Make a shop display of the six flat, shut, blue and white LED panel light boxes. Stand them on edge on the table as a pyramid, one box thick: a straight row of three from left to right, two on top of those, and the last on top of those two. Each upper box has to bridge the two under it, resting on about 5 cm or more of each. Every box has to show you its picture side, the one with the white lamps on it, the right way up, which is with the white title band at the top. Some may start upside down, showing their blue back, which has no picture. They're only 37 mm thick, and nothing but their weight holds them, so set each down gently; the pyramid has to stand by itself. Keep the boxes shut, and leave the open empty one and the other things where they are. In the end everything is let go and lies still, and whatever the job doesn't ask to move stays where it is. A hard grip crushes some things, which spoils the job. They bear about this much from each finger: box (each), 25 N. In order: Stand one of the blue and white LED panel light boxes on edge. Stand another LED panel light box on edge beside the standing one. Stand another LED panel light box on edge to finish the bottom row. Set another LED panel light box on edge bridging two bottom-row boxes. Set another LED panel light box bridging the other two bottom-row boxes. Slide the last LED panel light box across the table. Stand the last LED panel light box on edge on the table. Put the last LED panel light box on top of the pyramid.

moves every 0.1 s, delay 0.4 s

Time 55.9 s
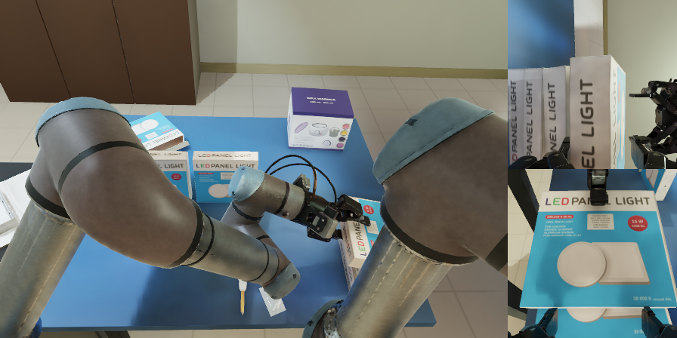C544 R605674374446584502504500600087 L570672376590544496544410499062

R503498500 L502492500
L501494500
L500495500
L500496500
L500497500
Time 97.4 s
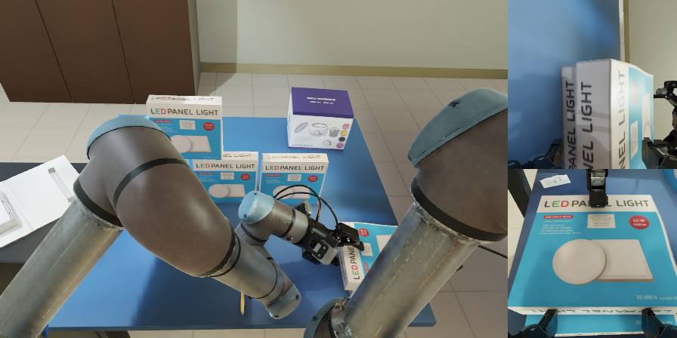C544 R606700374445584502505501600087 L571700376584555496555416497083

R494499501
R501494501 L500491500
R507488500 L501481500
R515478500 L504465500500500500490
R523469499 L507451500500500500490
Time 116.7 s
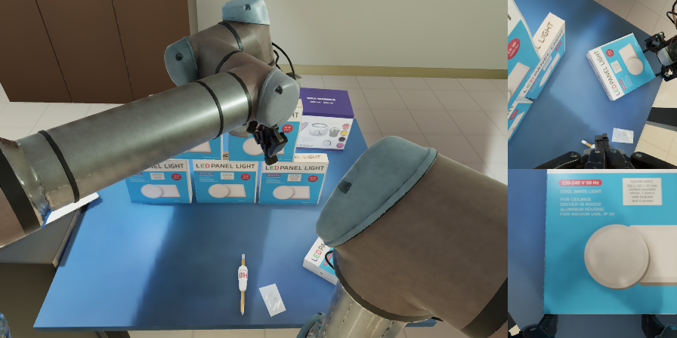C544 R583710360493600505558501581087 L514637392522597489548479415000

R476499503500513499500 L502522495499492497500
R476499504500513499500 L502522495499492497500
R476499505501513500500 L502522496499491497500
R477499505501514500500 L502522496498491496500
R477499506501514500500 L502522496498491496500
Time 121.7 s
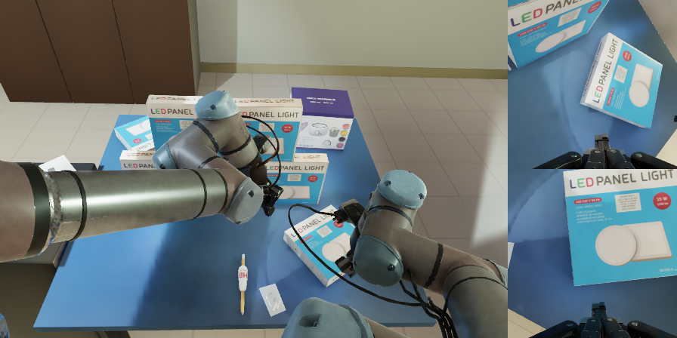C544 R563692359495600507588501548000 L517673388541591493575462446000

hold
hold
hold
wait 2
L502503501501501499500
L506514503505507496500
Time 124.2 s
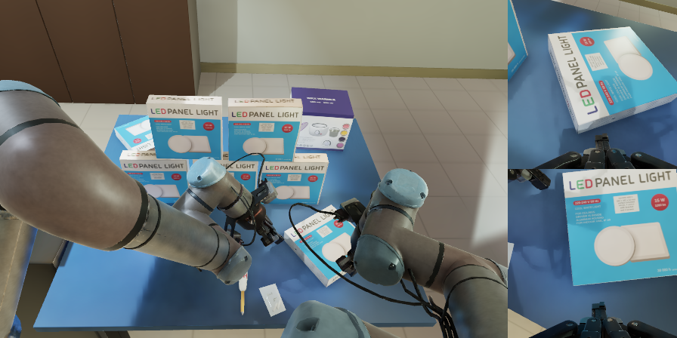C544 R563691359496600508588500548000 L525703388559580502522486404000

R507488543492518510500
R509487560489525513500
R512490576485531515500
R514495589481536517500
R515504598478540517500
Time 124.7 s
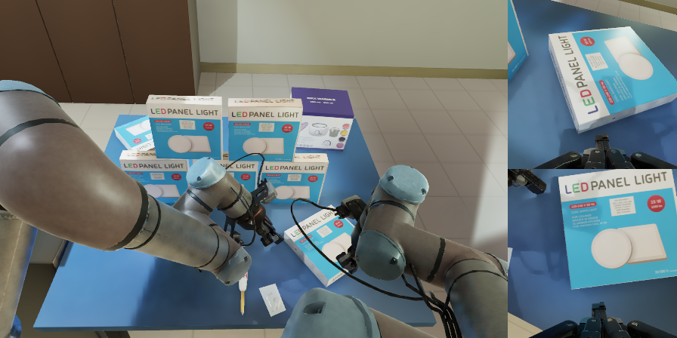C544 R564690362494600506590503544000 L525703388559580502522486404000

R515513603475542517500
R515524603473542516500
R514533598473541515500
R512539590473538513500
R510541578475534510500
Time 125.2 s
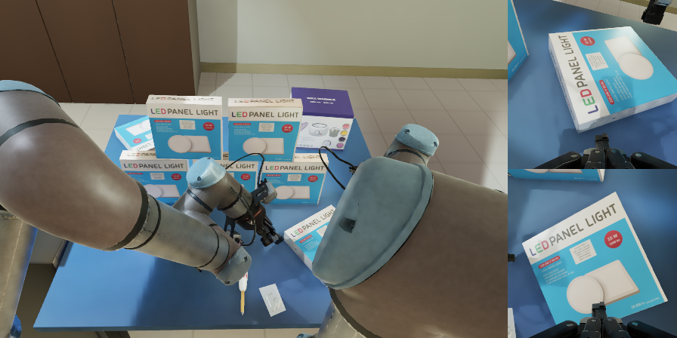C544 R567688384478597495597522511000 L525703388559580502522486404000

R507539564478528508500
R505531546483521506500
R503521530489514504500
R502513517494508502500
R501506509497504501500
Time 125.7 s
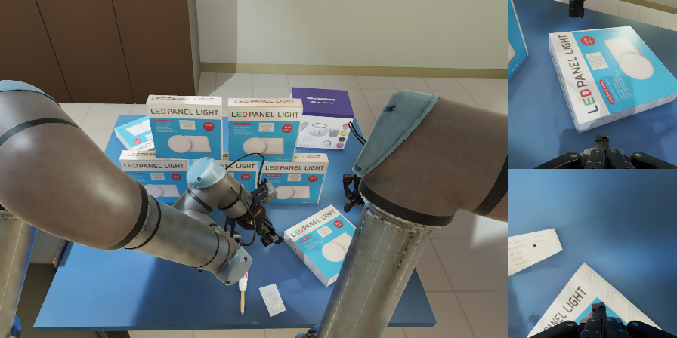C544 R572697413459589482588533465000 L525703388559580502522486404000

R500503504
R500501502
hold
hold
hold
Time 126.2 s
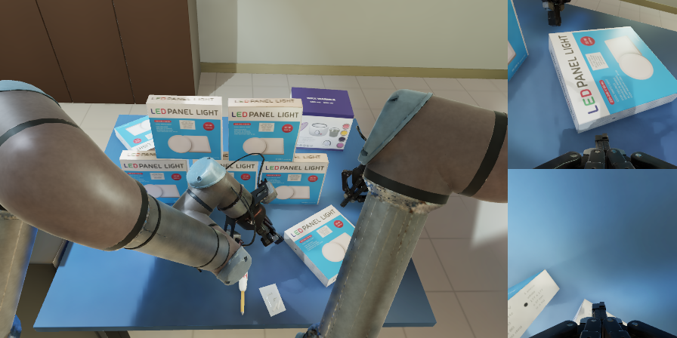C544 R573703422453585478580531448000 L525703388559580502522486404000

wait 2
R500502499 L501503500
R499505498 L502506501
R499507498 L502508501
R498509497 L503510501
R498508497 L503510502
R497508497 L503509502
R497507497 L504509502
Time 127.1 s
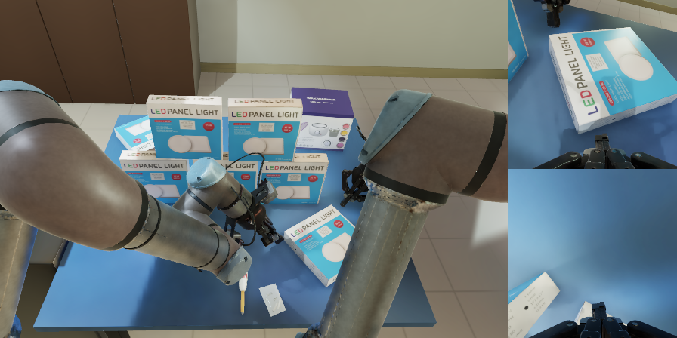C544 R572704422452585478580531448000 L525703388560580502522486404000

R497506496 L504508502
R497506496 L504507502500501500500
R497505497 L503507502
R497504497 L502506502
R497503497 L502505502
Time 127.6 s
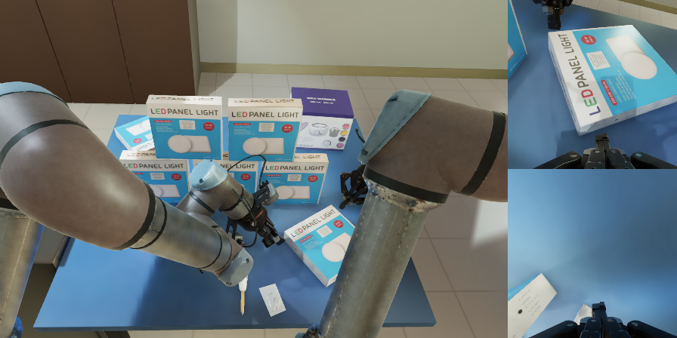C544 R572706421452585478580531448000 L526705389560580502522486404000

R497503497 L502504502
R497502497 L502504502
R497502497 L502504503
R497501497 L503504502
R497501498 L503504502
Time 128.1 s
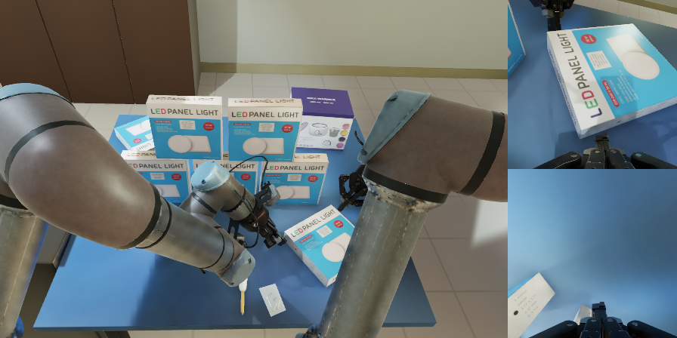C544 R571707420452585478580531448000 L527706389560580502521486403000

R497500498 L503503502
R497500498 L503503502
R497500498 L503504502
R497500498 L502504502
R498499498 L502504501
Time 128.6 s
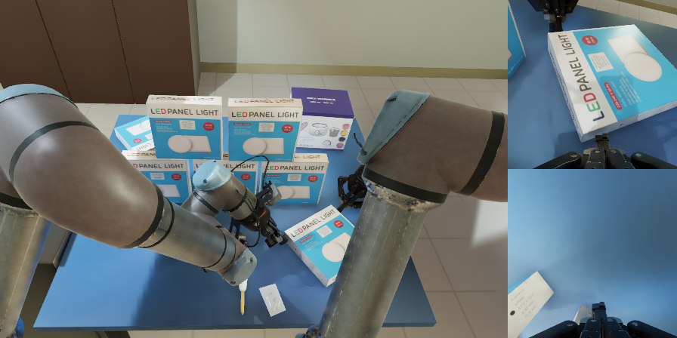C544 R570708420452585478580531448000 L528707390560580502521486403000

R498499498 L501503501
L500503500
L500503500
L499503500
L499503500
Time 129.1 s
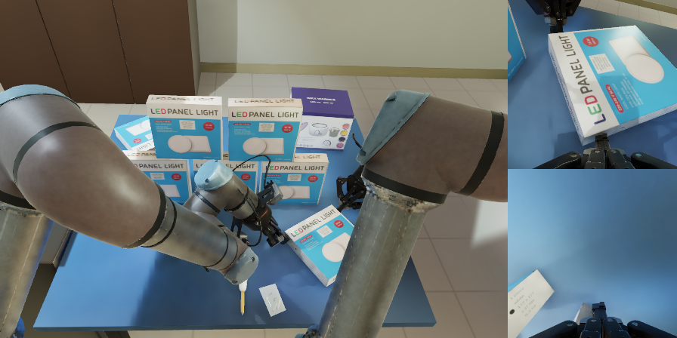C544 R569708419452585478580531448000 L529707391560580502521486403000

L499502500
hold
hold
hold
hold
L501500500
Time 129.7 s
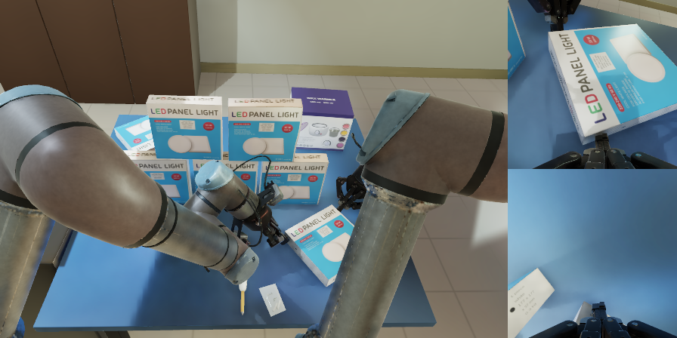C544 R569708419452585478580531448000 L529707391560580501521486403000

L501500501
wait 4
R500497500 L501497500
R500495499 L501494499
R501486498 L502485498
R502479497 L503477497
R503469495 L504466495
R505461493 L505459494
R505457493 L506454493
R505454493 L506452493
R505456494506501505500 L506453493
R504458495513501509500 L506455494
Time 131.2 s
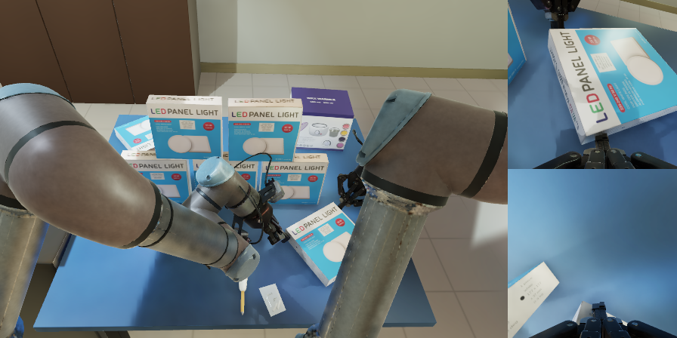C544 R569702418453585478580531448000 L529702390559580501522486403000

R503461495519501514500 L505458494
R503464495523501516500 L505461494
R504466495526500517500 L506463493
R504468494527500518500 L506465492
R506471491527500518500 L508468489
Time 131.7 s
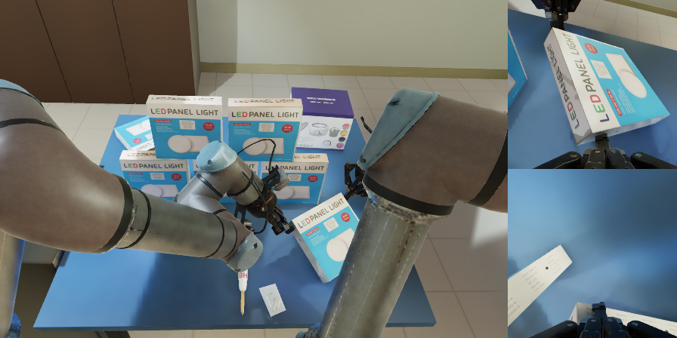C544 R571690417450585482578536449000 L531691389559580501522486403000

R508473489528500519500 L510471487
R510478486521500514500 L511476485504500503500
R511482484514500510500 L512480483509500506500
R512485483508500505500 L512483483513500509500
R509490486504500503500 L509488486511500507500
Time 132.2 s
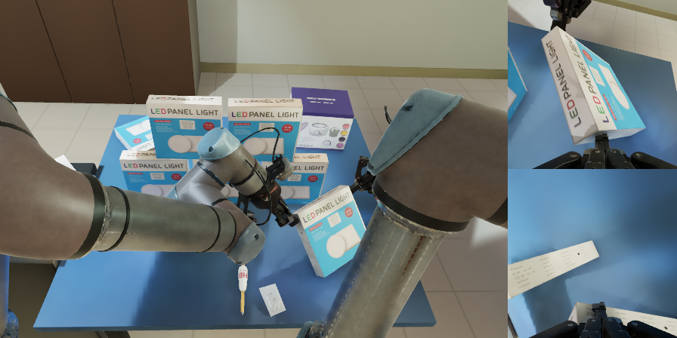C544 R572680415435576503569561462000 L532681386559581501522486403000

R510492485 L510490486512501508500
R511494484 L510492485512501507500
R512495483 L511493483513501508500
R512496482 L512493483513500508500
R513497481 L512495482514500509500
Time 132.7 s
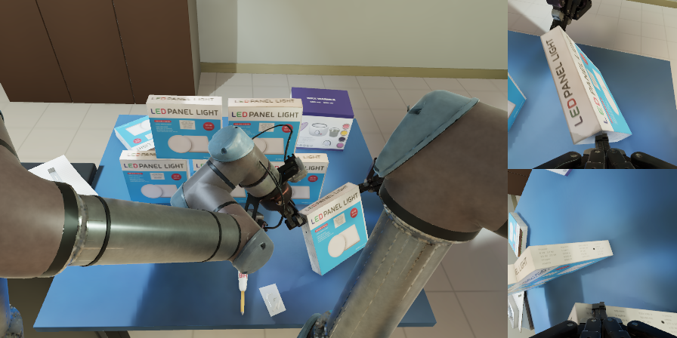C544 R575675410428568514563573472000 L536675382554584509522496403000

R513498480 L512496481514500509500
R513499479 L513497480514500509500
R513500480 L512498481513500509500
R513500480 L512498481514500509500
R513501479 L513499480514500509500
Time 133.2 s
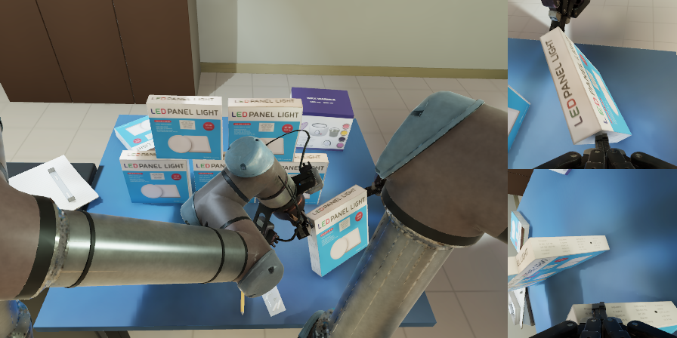C544 R578673406428567515562573473000 L539674377547586519522510403000

R513501479 L513499480514500509500
R513501479 L512499481514500509500
R513501480 L512499481510500507500
R512501481 L511499482507501504500
R509500486 L509499486504501502500
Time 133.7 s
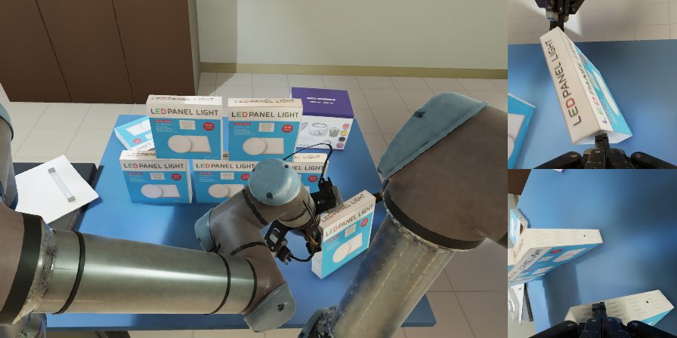C544 R582673400428567515562573473000 L542674372539587532520526405000

R506500490 L506498490
R506500495 L502498493
R506500499 L498498494
R509496503 L493494493
R513492507 L489491491
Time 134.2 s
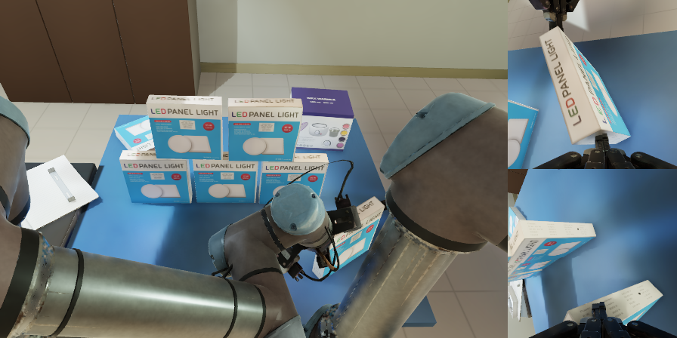C544 R586673394428567515562573472000 L546674366533585540518536408000

R512490507494504496500 L487486490
R509488505489508492500 L486483490
R505488503483511488500 L487481490
R502487502480513485500 L487480491
R501487501478514483500 L488479491
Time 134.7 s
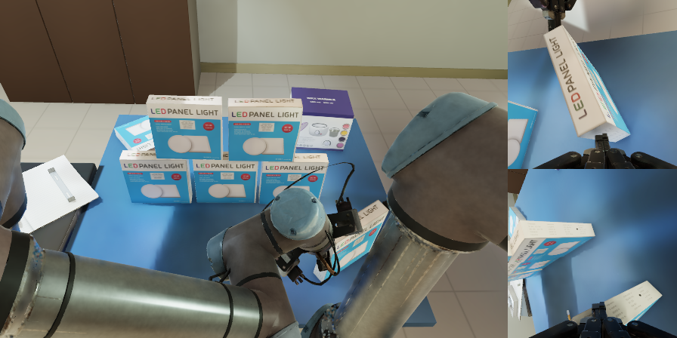C544 R587672395428567515562573472000 L545673365533585541517537409000

R500486500478514483500 L488479491
R500486500477514483500 L488482493
R500486500477515483500 L488485495499500501500
R500486500477515483500 L488488497
R500486500477515482500 L488489498
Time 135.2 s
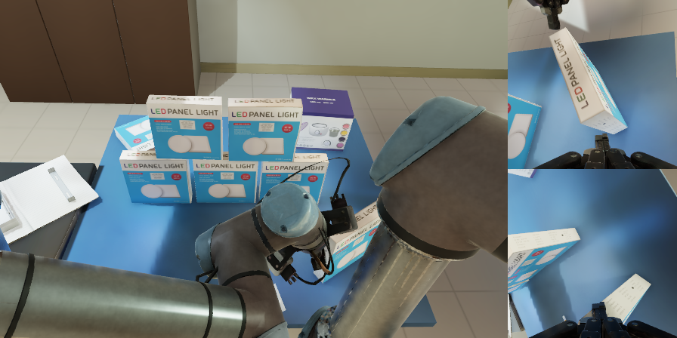C544 R589669395437577509566559454000 L541667362533585541517537409000

R500486500477515482540 L488490498
R500485499477515482540 L488491499
R500486499477515483540 L488491499499500501500
R500486499477515483540 L488492499
R500490500483511487540 L490493499
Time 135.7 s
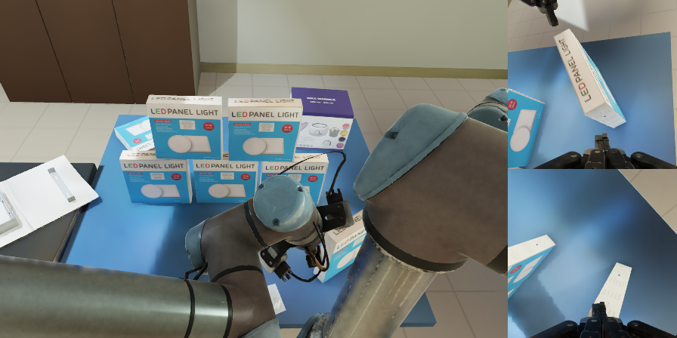C544 R588664395454589496565530431000 L537663361533586540517536408000

R500493500488507491540 L493495499
R500496500493504495539 L496497499
R500498500497502498539 L497499499
R501499500498501499530
R501500500499500499516
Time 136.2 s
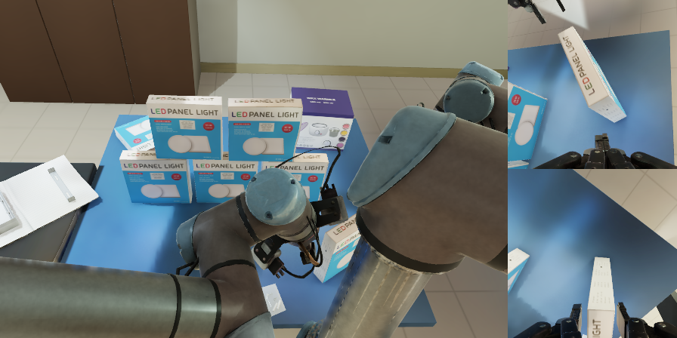C544 R588660395467593481557504418040 L534660361532586539517536408000

hold
hold
hold
hold
hold
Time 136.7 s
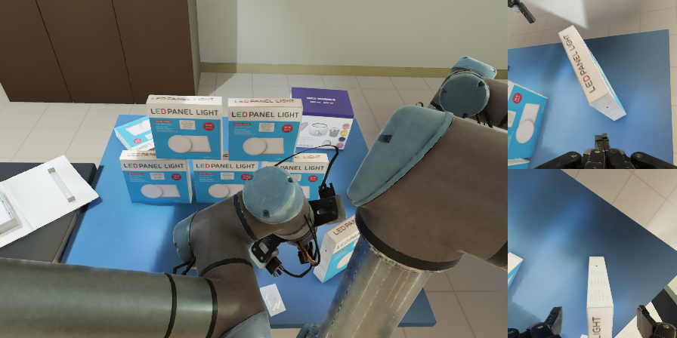C544 R588660395469593479556500417079 L534660360532586539517536408000

R495503497 L496496500499500500540
R491506494 L491493500499500501540
R487509491 L487490500498500501540
R486508490 L485489500498500501540
R485509489 L484487500498500501540
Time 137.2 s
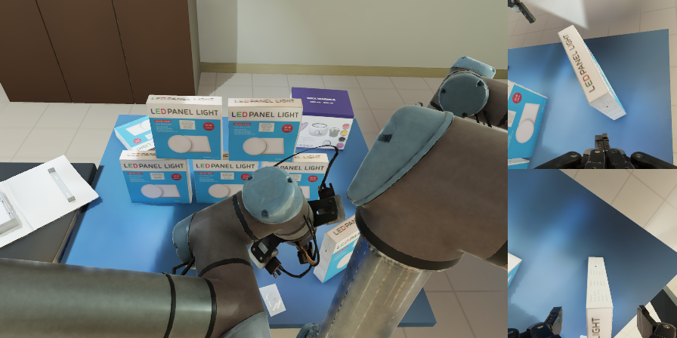C544 R588660395469593478556499417079 L533660360532586539517536408000

R484510488 L483486500498500501540
R483510487 L482486500498500501540
R484510488 L483486500499500501540
R483510488 L483486499499500501540
R483510488 L482486499499500501533
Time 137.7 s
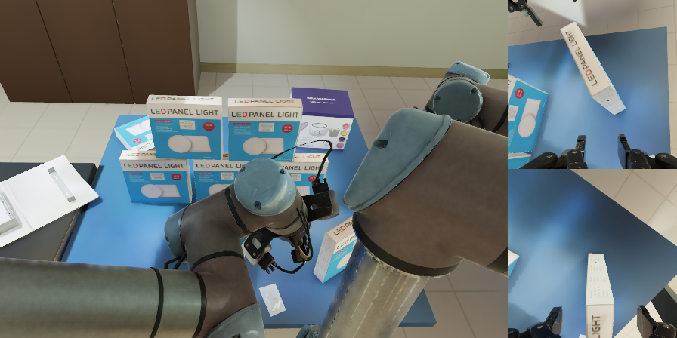C544 R585662392469593478556499417079 L530658360531587538517534407038

R482510487 L482486499498500502519
R484510488 L483488499498500502509
R484510488 L482487499498500502506
R483510487 L482486500
R483510487501499500500 L482486500
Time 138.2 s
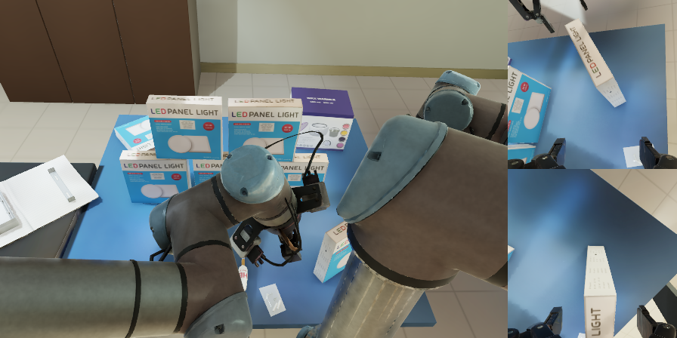C544 R580666389469593478556499417079 L524653360530588536516533407080

R484510488 L483487500499500501500
R485509488 L484487500
R486509489 L485488500498500501500
R486508490 L486489500
R487507491 L487490499
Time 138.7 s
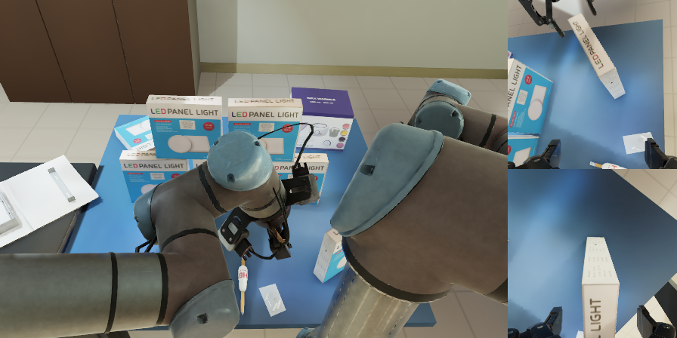C544 R575669385470593478557499418079 L519650360528589535516532406087

R488507492 L488490499
R489506492 L489491499
R490506493500500501486 L490492500499500501500
R491505493500500501486 L491493500
R492504494500500500486 L492493500
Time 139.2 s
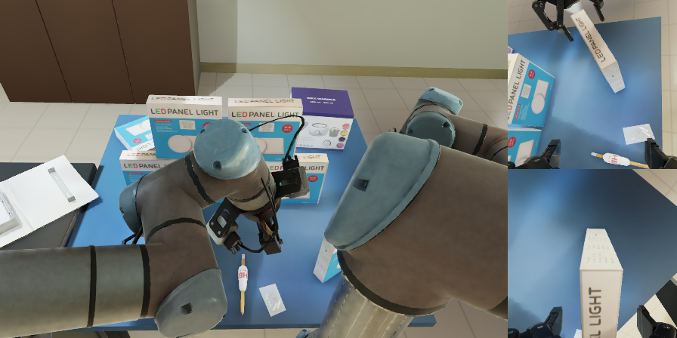C544 R571671382470593479557500418079 L514647360527590533515530406087

R493504495 L493494500
R494503495 L494494500
R494503496 L495495500
R495503496 L495495500
R495503496 L496496500
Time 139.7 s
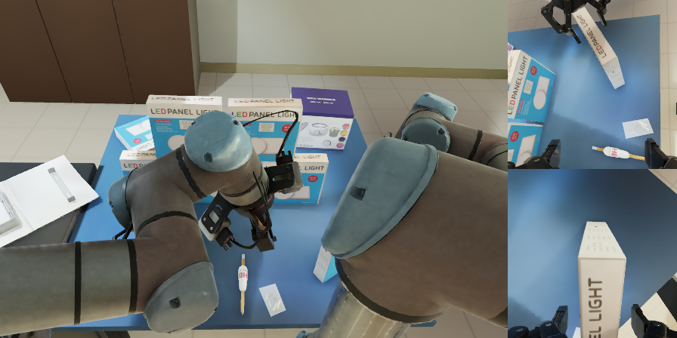C544 R568673380469593479557500418066 L511644360527591533515530406087

R496502496 L496496500
R496502497 L497496500499500500500
R496502497 L497496500
R496502497 L497496500
R496502497 L497496500
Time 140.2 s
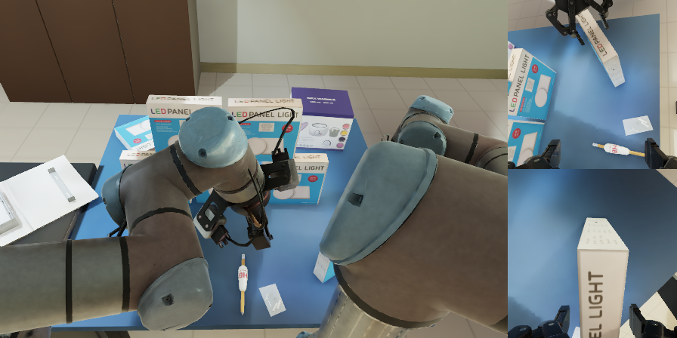C544 R567674379470593479557500418066 L510643360526591533515529406087

R496502497 L497497500
R497501497 L497497500
R497501498 L497497500
R498500498500500501484 L498497500
R498499499500500501484 L498498500
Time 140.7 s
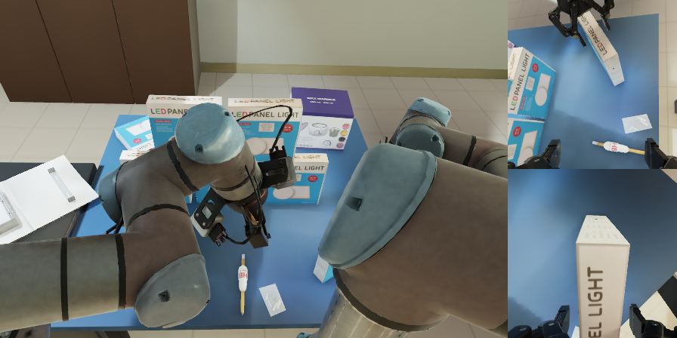C544 R566675378470593478557500418066 L508642360526591532515529405087

R498499499500500501472 L498498500
R499498499500500500472 L498498500500500501500
R499498499500500500483 L498498500
R500498500500500500487 L499498501
L499498501
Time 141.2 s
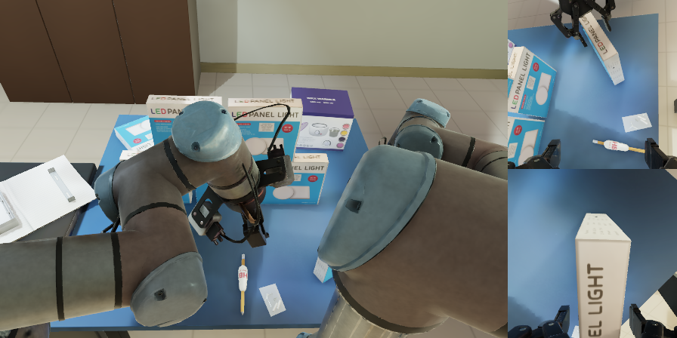C544 R565675378469593478557500418054 L508642360526591532515529405087

hold
hold
hold
hold
R500499500500500500505
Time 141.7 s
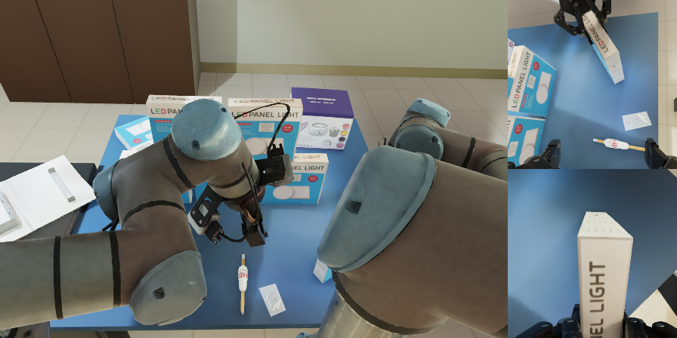C544 R565675378469593478558500418038 L507641360526591532515529405087

R500500500500500500505
R500500500500500500505
R500500500500500500505
hold
hold
hold
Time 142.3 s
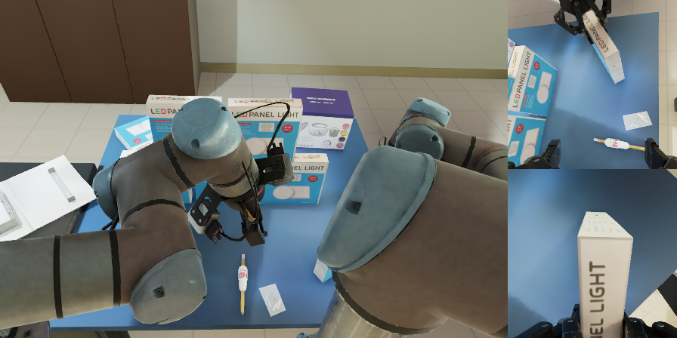C544 R565674378469593478558500418039 L507641360526591532515529405087

hold
R500500499500500500494
R500500499500500500494
R500500499500500500494
R500500499
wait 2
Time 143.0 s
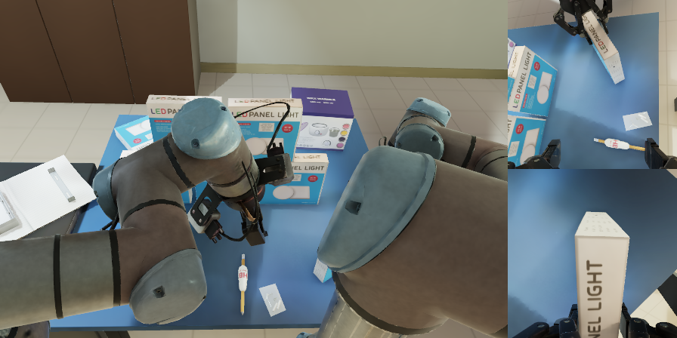C544 R565674378469593478558500418043 L507641360526591532515529405087

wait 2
R498494501 L495497499
R496488502500502500500 L490493499499500501500
R489477505500505500500 L480486499498500501500
R482468509500508500500 L471479499497500502500
R473458512500513500500 L460470499496500503500
R466450515500517500500 L451464499495500503500
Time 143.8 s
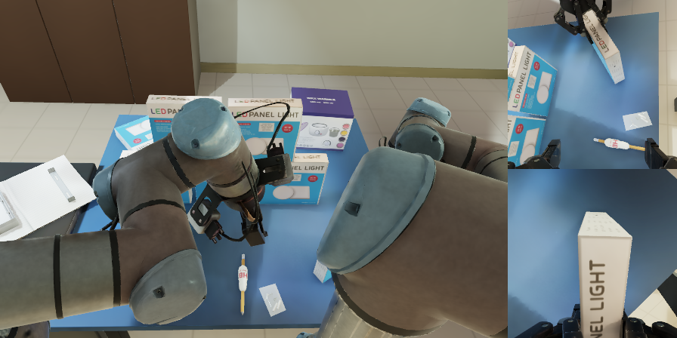C544 R565674377469593478557500418037 L507641360526591532515529405087

R460445516500521500500 L445460498495500504500
R457442518501524500500 L441457498495500504500
R457442518501525500500 L441458498495500504500
R457444517501525500500 L443459498495500504500
R463451515500522500500 L451464498496500503500
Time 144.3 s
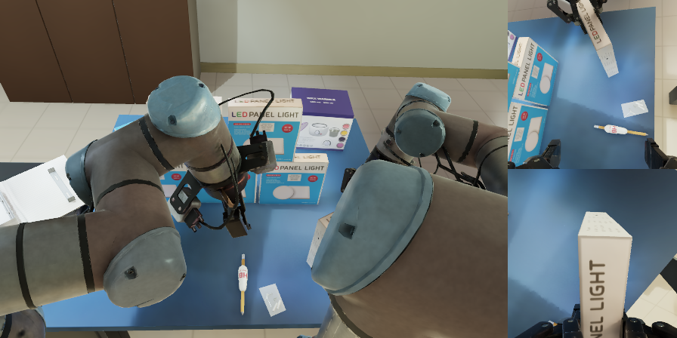C544 R559665380467592481549500413037 L497635359523593529514526404087

R468459513500519500500 L458470498496500503500
R478471509500513500500 L471479498497500502500
R486481506500509500500 L482486499
R492489504500505500500 L490492499
R496494502 L495495500
